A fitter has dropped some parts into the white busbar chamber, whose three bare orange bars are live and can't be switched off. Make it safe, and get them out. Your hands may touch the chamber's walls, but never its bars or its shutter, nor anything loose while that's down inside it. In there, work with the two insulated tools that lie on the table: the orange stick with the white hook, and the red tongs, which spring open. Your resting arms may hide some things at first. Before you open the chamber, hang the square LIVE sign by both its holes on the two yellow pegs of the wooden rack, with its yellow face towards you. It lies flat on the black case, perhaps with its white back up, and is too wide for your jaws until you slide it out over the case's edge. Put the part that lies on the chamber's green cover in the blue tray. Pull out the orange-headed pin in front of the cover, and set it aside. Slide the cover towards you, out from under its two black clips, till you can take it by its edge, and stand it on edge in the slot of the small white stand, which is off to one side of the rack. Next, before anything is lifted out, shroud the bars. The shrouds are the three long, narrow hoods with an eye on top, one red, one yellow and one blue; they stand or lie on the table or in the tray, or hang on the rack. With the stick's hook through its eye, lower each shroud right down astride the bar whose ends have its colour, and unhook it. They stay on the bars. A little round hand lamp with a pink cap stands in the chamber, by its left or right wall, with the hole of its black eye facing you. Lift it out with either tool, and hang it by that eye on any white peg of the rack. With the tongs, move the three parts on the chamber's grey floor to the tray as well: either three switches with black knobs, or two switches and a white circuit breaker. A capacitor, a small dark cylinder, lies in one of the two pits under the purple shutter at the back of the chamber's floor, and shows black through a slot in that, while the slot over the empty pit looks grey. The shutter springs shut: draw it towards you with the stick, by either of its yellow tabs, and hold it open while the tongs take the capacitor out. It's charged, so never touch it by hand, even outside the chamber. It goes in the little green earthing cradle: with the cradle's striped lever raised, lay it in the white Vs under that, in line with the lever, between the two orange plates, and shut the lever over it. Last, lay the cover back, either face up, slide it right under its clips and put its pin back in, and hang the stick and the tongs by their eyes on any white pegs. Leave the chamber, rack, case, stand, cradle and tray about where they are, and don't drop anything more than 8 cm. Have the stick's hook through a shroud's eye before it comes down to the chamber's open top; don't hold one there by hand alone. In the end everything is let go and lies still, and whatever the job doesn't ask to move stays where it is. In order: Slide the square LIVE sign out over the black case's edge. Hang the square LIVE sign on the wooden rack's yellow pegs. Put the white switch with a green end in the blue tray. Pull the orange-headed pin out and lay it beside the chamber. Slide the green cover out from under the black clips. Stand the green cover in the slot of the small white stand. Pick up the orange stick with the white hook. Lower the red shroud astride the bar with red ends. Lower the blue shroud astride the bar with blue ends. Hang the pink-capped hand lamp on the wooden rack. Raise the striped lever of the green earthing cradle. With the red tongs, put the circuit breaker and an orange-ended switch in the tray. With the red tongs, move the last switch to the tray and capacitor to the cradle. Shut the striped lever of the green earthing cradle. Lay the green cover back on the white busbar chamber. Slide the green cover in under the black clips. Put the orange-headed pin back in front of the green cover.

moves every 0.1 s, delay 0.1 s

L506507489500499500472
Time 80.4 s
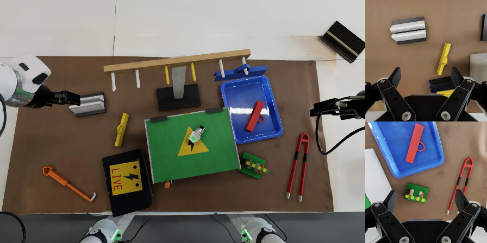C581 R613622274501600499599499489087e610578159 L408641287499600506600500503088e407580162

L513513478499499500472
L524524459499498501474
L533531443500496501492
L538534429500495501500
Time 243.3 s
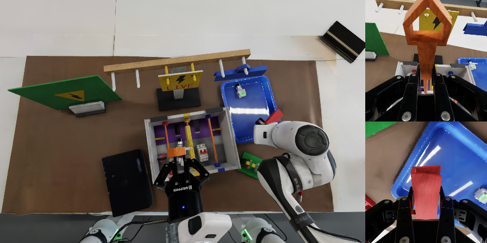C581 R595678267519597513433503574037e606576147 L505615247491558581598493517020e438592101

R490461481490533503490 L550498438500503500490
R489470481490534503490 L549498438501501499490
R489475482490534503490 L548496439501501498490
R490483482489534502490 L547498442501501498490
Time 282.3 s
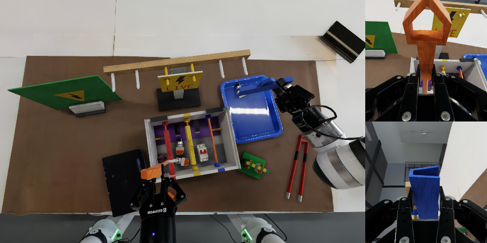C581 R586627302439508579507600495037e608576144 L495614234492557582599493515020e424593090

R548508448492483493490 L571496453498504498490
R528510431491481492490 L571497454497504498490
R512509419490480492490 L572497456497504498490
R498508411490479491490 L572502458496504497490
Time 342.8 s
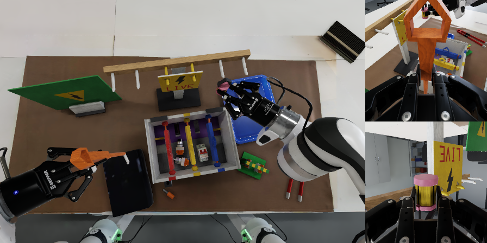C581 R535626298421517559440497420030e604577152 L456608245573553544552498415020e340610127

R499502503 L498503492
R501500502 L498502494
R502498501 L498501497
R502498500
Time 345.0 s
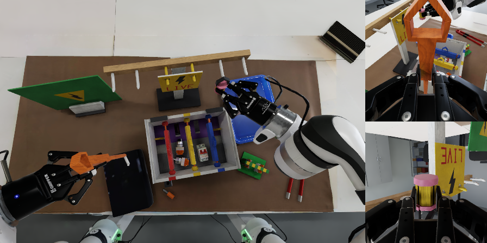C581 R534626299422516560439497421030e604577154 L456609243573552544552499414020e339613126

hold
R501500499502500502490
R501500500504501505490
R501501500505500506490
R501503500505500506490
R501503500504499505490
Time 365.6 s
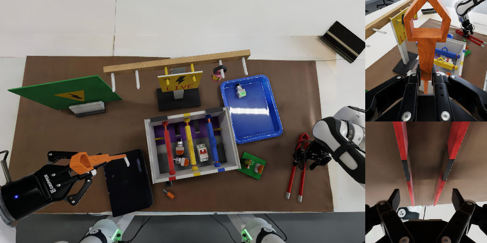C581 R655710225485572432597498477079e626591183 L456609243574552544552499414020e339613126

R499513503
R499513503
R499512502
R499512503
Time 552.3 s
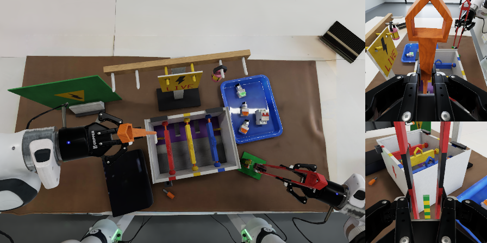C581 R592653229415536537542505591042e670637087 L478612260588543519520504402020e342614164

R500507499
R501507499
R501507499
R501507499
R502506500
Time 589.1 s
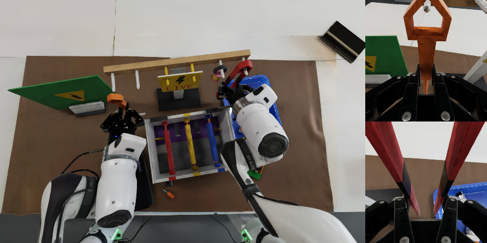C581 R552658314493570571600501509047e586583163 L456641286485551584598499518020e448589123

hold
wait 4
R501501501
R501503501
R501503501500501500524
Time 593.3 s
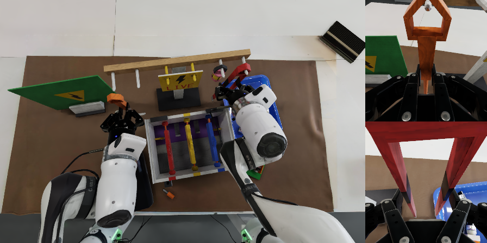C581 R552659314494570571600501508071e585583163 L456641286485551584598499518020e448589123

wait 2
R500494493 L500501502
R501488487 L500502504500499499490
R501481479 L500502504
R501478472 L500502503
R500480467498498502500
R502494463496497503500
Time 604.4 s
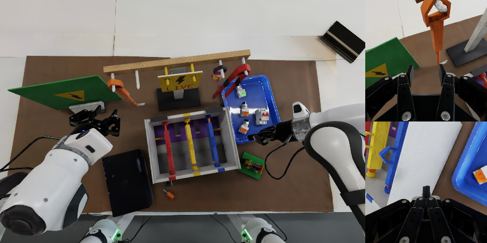C581 R576670257442579481565559547000e610578156 L442638283507575565594517469048e414577127

R526525470480483506500 L473496522483527506500
R517525469483486504500 L469495524483527506500
R503523471489490501500 L464494529483527506500
R493519472494494499500 L460495533484527506500
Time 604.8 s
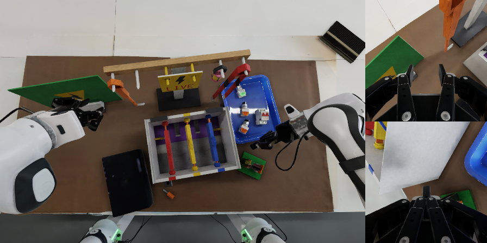C581 R579676249440569460553572545000e613581166 L431638286514586550582518446048e408576136

R489513474497497497500 L458495536484527506500
R487510472499498496500 L456496538484527506500
R487507473500500495500 L456495540483527505500
R488503474501502495500 L455495541484526505500
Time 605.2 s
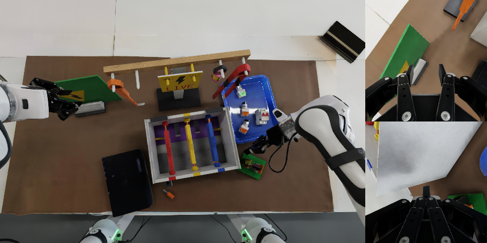C581 R574680243441565452549576544000e613581169 L414638292515595529562513423048e406578153

R494498473502503495500 L453495543484526505500
R499495473502504495500 L452495544484526506500
R513491474502505496500 L456502541485525505500
R525489475502505496500 L461509540487523505500e479574598
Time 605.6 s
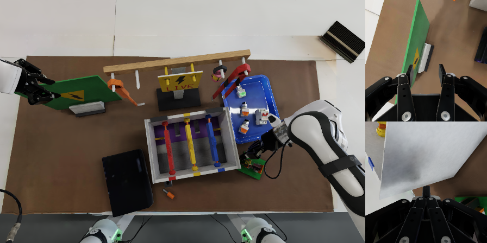C581 R570680237443566451548575545000e611580164 L395638300511599505537500407048e404588179

R535489476502505496500 L471518534490519504500e480569580
R542490475502504497500 L477522528493515503500
R546496473501503497500 L484520520496511502500
R547501471501502496500 L489514514498508502500
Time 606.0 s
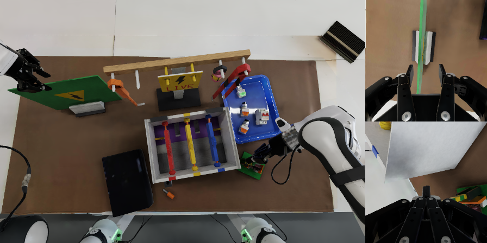C581 R576677234441566454549575544000e611578159 L387645307508599493523492403048e400602197

R546508470500501495500 L494507508499506501500
R545512470500500495500 L497503505499505501500
R543516471500500495500 L498499502500503500500
R542518471500500495500 L499498502
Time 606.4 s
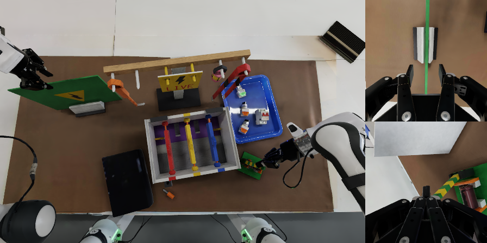C581 R588679230440566454549575544000e612578157 L385649309506599491518490402048e398608202

R540520472500501495500 L500497501
R538521474501501495500 L500497501
R534523477501501495500 L500497501
R530525480501500495500 L500497501
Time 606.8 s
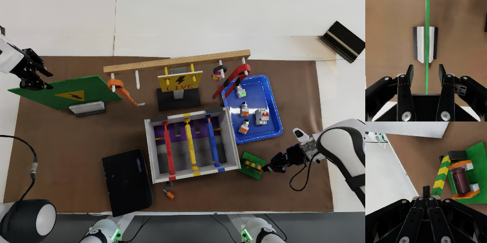C581 R595684225440565454549576543000e614578157 L385649310506599491517490402048e398608202

R525527482501500495500 L500498501
R523528484501500495500
R521528486500500495500
R520527488499500495500
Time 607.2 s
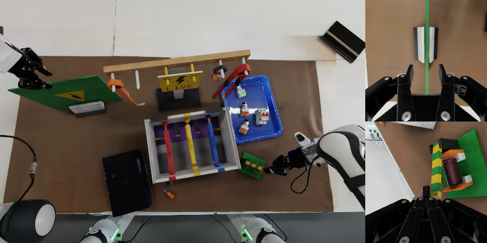C581 R599689223440566455550575544000e614578157 L385648310506599491516490402048e398609202

R518523489499500496500
R516521491499500496500
R516519491500499496500
R515518491500499496500
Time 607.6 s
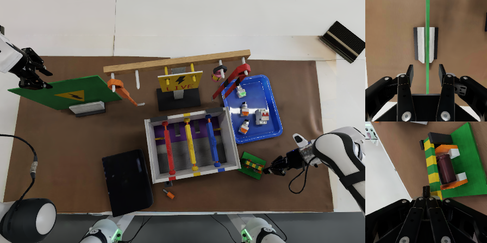C581 R600694222440566455550575544000e615578159 L385649310506599491516490402048e398609203

R515517491500499496500
R515517491499500496500
R515514491499500496500
R514512491499500496500
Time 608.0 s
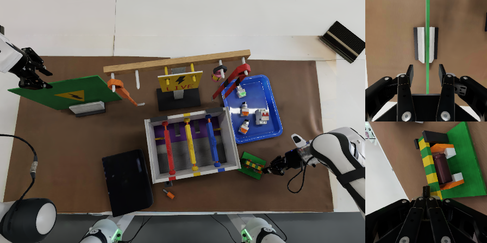C581 R601697222440566455550575544000e616579160 L385649310506599491516490402048e398609203

R517498494500500496500
R519486496500499495500
R523472500500499495500
R526459502500499496500
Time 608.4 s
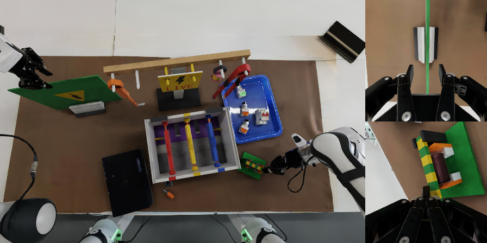C581 R602695223440566455550575544000e616579160 L385649310506599491516490402048e398609203

R535457508500500495500
R542460513499501494500
R541471512499501494500
R537481510498502494500
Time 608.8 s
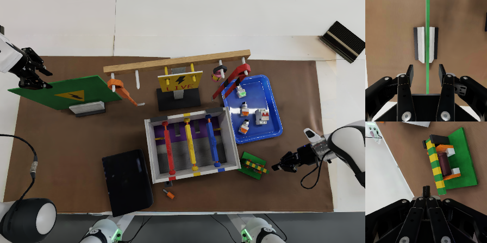C581 R609683228441567456549574547000e617579160 L385649310506599491516490402048e398609203

R527492504497501495500
R520499499496501495500
R515503496495501496500
R513504495495501496500
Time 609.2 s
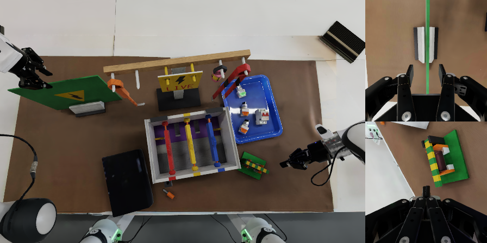C581 R613680231441568457549573547000e618579160 L385649310506599491516490402048e398609203

R513504494495501495500
R513503494496501495500
R511501496497501496500
R507500497498501498500
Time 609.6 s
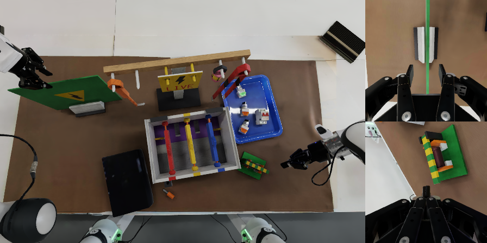C581 R615681230442568455552573545000e618579161 L385649310506599491516490402048e398609203

R503500499
hold
hold
hold
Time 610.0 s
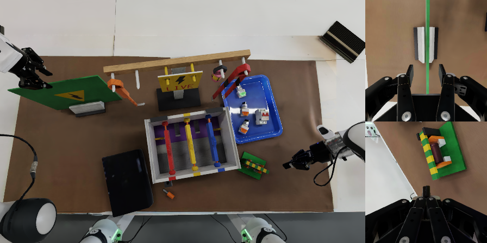C581 R616681229443568455553573544000e619579161 L385649310506599491516490402048e398609203

hold
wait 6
L500505499
L501510498
L501515498
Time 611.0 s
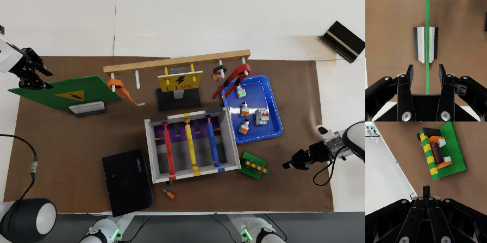C581 R616681229443568455552573544000e619579161 L385650310506599490516490402048e398609202

L502517498
L503514497
L504510496
L503507496
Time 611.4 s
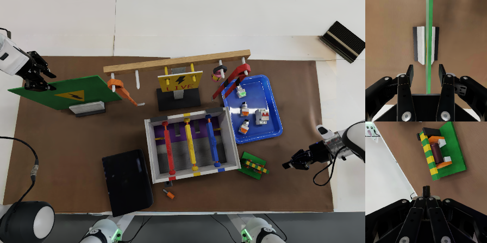C581 R616681229443568455552573544000e619579161 L384654310507599490517489402048e398607201

L503505497
L502503498
L502501499
L502500500501501501460
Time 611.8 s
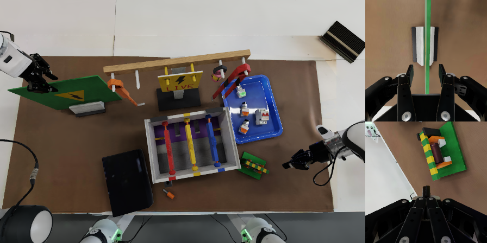C581 R616681229443568455552573544000e619579161 L385656309507599490517489402048e399605200

L502500501501501501460
L502500501501501501460
L501500500501501501472
L500500500501501500489
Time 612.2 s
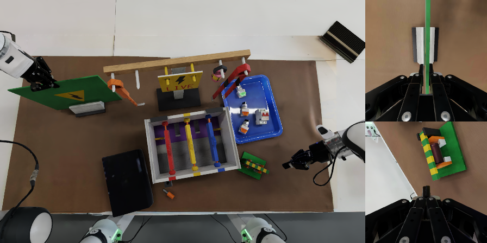C581 R616681229443568455552573544000e619579161 L385656309506599490517490402009e399604199

L499500499500501500494
L499500500500501500495
L499500500500500500495
hold
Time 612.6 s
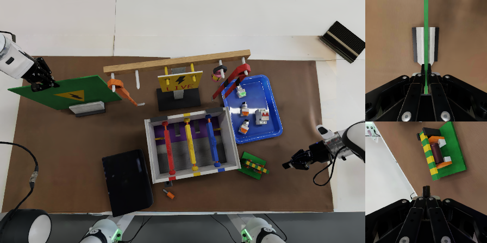C581 R616681229443568455552573544000e619579161 L385656309506599491516490402006e399603198

hold
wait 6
L501498496502500500495
L502495491505500501495
L502492485507500501495
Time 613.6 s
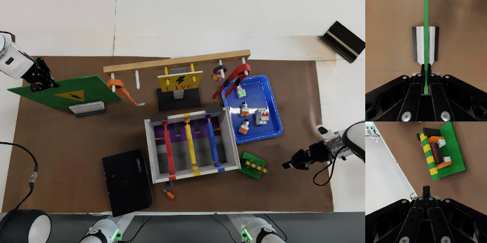C581 R616681229443568455552573544000e619579161 L385656309505600492516491402006e400601196

L503489480509500502495
L502477481507500502495
L502468484504500502495
L501461490
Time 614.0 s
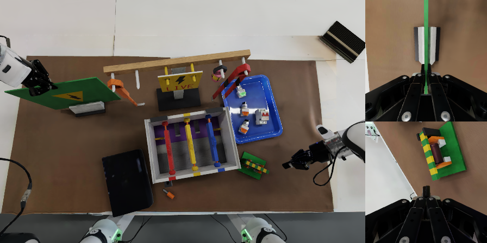C581 R616681229443568455552573544000e619579161 L386651305504600500516499401006e401594188

L500460495
L501457497
L502453499
L509444487
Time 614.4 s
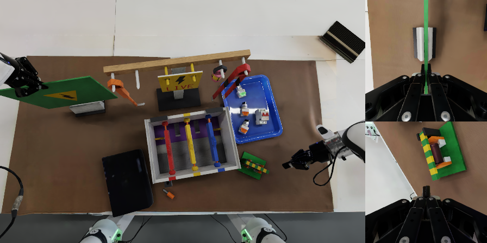C581 R616681229443568455552573544000e619579161 L386640302504600500516500401006e401591185

L516439476
L523435465
L527431455
L529428449
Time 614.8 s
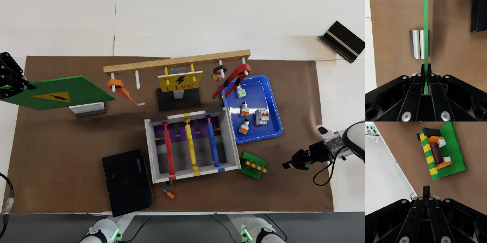C581 R616681229443568455552573544000e619579161 L392621293504600500514499401006e403589181

L529428447
L529430448
L530432450
L535438450502497501495
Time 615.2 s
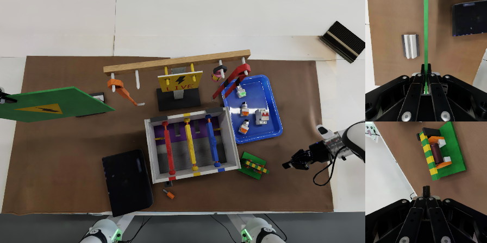C581 R616681229443568455552573544000e619579161 L401599276504600500514499401006e405584172

L540443451505497502495
L548461454510497503495
L540478463509497503495
L548493459512497503495
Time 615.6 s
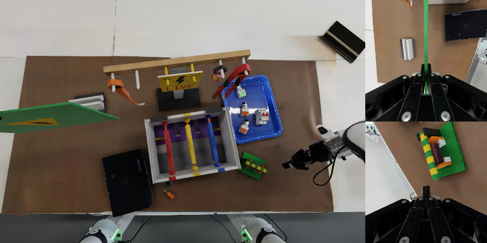C581 R616681229443568455552573544000e619579161 L411585265503600506514506401006e407580163

L552513462516497504495
L543519469514497504495
L550531466518497504495
L554541466522497505495
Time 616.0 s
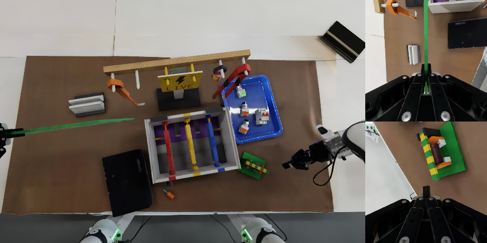C581 R616681229443568455552573544000e619579161 L426584257501598520514520403006e408576141

L561548466526496505495
L565553463528496506495
L565554462530496506495
L562552464531497506495
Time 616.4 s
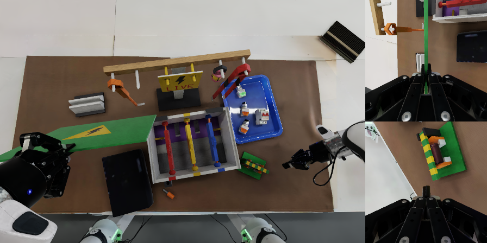C581 R616681229443568455552573544000e619579161 L449599248496588546513547412006e407580114

L561549466531497505495
L560546468531497505495
L560542471531496504495
L560539473532496504495
